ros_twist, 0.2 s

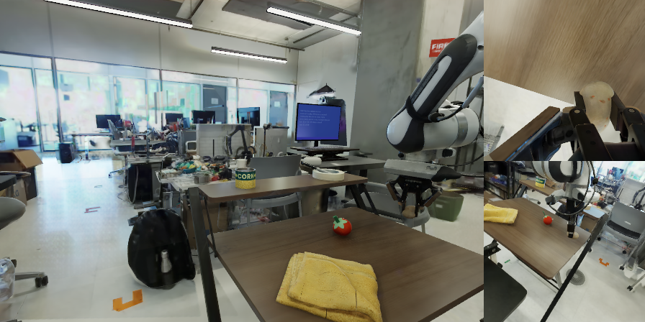R 667 -211 74, 7 -16 -99, 92 40 0, 27. Camera 246 542 332, 90 -40 -16, -41 -91 2

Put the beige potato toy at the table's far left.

twist: {linear: {x: 0.019, y: 0.082, z: 0.044}, angular: {x: -0.02, y: 0.00, z: 0.24}}
gripper: {position: 0.000}
